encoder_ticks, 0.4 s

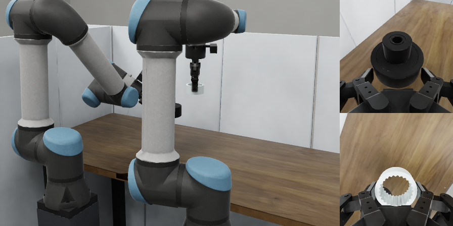R joints -164 -85 89 -93 -90 81, 469 24 259, 0 0 -100, -91 -42 0, 64. L joints -186 -86 135 -175 -133 43, 466 166 150, 36 -72 -59, -90 -45 0, 82. Camera -924 -661 598, 84 48 -27, 49 -87 0
182,1082,3057,985,1022,2971,64,-68,1068,3588,53,536,2534,82

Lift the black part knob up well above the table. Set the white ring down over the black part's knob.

265,1200,2946,977,1023,3054,24,-106,1100,3549,44,549,2511,43
